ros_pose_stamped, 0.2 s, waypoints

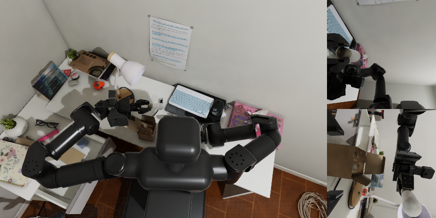R 226 67 84, 17 99 -1, 98 -17 12, 98. L 292 130 235, 18 -98 -5, -98 -18 0, 25. Camera -164 47 1064, 47 1 -88, 3 -100 1
right_pose: {position: {x: 0.2257, y: 0.0671, z: 0.0840}, orientation: {x: -0.515, y: -0.489, z: -0.565, w: 0.420}}
right_gripper: {position: 0.0981}
left_pose: {position: {x: 0.2923, y: 0.1297, z: 0.2349}, orientation: {x: 0.557, y: -0.465, z: 0.527, w: 0.442}}
left_gripper: {position: 0.0249}

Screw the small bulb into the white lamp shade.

right_pose: {position: {x: 0.2390, y: 0.0528, z: 0.1060}, orientation: {x: -0.471, y: -0.539, z: -0.601, w: 0.355}}
right_gripper: {position: 0.0984}
left_pose: {position: {x: 0.2924, y: 0.1296, z: 0.2350}, orientation: {x: 0.558, y: -0.465, z: 0.527, w: 0.442}}
left_gripper: {position: 0.0121}
